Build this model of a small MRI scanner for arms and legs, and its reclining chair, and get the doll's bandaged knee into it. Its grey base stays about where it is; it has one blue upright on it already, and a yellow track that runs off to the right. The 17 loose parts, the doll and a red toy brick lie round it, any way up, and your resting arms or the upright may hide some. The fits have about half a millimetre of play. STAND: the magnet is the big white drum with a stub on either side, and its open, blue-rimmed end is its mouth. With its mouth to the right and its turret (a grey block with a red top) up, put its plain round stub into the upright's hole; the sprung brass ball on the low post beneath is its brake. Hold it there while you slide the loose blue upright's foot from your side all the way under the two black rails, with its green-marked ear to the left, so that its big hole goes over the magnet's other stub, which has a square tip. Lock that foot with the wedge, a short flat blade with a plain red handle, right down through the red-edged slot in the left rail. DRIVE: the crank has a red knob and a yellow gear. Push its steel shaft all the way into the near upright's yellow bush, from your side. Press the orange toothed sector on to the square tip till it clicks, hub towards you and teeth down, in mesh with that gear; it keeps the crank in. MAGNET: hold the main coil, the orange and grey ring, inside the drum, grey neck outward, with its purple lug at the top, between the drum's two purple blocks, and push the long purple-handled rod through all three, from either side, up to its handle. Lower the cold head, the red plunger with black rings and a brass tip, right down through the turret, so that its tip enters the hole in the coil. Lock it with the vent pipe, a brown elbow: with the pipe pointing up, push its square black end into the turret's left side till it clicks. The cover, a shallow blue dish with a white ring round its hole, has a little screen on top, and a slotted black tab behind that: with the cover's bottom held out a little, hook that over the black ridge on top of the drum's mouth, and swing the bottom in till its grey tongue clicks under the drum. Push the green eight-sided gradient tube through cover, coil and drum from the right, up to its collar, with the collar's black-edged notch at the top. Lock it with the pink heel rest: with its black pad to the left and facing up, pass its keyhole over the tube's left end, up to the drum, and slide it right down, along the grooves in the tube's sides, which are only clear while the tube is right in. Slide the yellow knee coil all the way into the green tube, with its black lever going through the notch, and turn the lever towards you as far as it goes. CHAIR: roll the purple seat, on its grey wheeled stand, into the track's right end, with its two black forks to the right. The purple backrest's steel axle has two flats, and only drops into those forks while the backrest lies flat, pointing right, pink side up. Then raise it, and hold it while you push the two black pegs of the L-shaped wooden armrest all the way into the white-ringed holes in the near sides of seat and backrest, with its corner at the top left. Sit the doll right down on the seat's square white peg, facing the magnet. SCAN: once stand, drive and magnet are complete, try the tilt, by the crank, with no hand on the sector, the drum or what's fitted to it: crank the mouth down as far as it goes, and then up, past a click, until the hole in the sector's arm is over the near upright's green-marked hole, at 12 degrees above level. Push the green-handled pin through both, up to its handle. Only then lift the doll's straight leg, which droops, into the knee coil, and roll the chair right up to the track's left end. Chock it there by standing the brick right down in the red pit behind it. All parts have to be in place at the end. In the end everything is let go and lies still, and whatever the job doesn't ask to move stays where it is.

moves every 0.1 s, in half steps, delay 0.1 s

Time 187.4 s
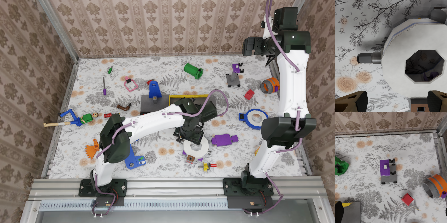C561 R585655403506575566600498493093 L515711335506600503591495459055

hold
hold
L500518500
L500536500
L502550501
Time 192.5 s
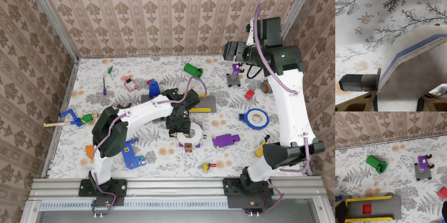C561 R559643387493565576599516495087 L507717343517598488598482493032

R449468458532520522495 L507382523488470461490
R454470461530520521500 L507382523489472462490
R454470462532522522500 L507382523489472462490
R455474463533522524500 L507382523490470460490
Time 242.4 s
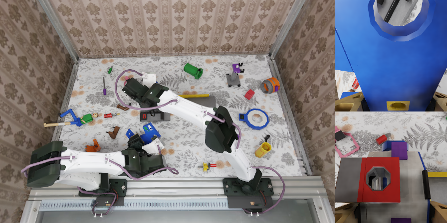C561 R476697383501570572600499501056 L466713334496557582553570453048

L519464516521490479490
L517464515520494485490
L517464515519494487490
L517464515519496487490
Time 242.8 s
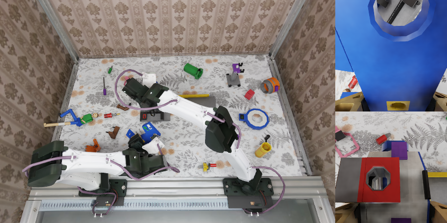C561 R476697383501570572600499501056 L467713334497556583559568456048

L514468513517496488490
L513472510513496491490
L510476507510498494490
L506484505506498496490
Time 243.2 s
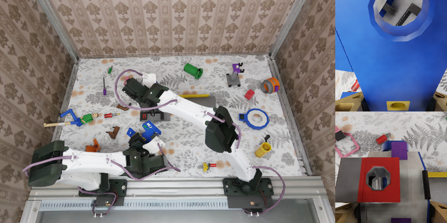C561 R476697383501570572600499501056 L468710336498551586562568461048

L501494503
hold
hold
hold
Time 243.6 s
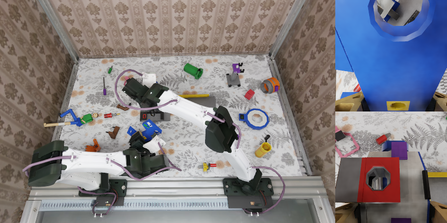C561 R476697383501570572600499501056 L469709336498548587563568464048

L501504503502496492490
L503506508503490484490
L506510512507486477490
L505512513508484473490
L506516516510484469490
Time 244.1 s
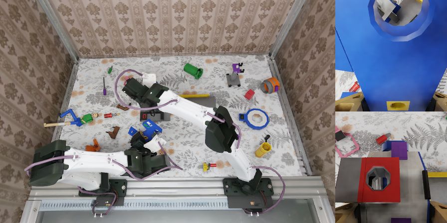C561 R476697383501570572600499501056 L470709337499547588570564467048

L501518516510484469490
L497526521510484469490
L496528522510482469490
L497530525509482467490
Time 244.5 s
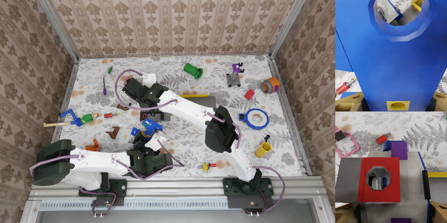C561 R476697383501570572600499501056 L473710339500542591582552476048

L500530529510482465490
L500530529510484465490
L501530529510484465490
L502528528509488467490
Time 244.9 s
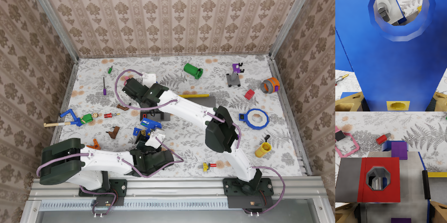C561 R476697383501570572600499501056 L474714343499538592590541484048

L502526528508488469490
L499524526507490472490
L500522524508492475490
L498522523507492477490
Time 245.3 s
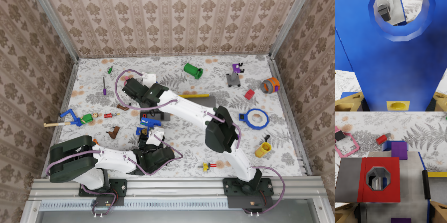C561 R476697383501570572600499501056 L475717347499534594596527491048

L497524521505494480490
L498522519504494482490
L494520517503496484490
L493520514502496486490
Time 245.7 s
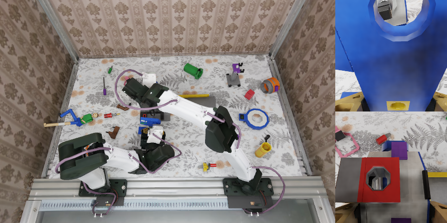C561 R476697383501570572600499501056 L477719350498532595598517496048

L491522514503498488490
L493522514502498487490
L491524514501498489490
L494520513501500489490
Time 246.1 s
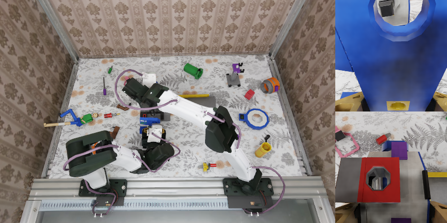C561 R476697383501570572600499501056 L477721352498529596599510499048

L495520511500500491490
L493520510499502493490
L493520510499502493490
L494520508499502493490
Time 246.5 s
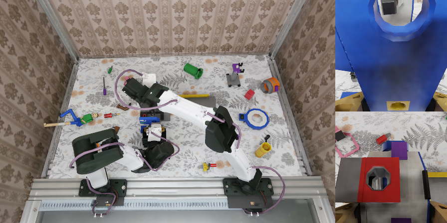C561 R476697383501570572600499501056 L478722354497527596600504502048

L495522506498502495490
L493522506
L494520508498504495490
L493516514
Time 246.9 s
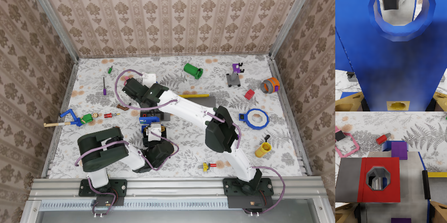C561 R476697383501570572600499501056 L478724355496526596600501503048

L494516517496506498490
L494514517496508500490
L498514514495510502490
L500514513494510504490
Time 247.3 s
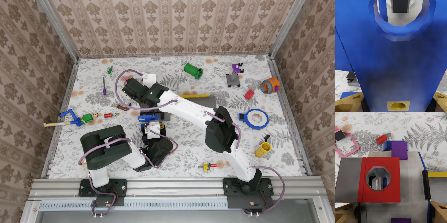C561 R476697383501570572600499501056 L477724358494525597600498506048

L502516514494510504490
L504516515494512504490
L506514512495512502490
L510510507496512500490
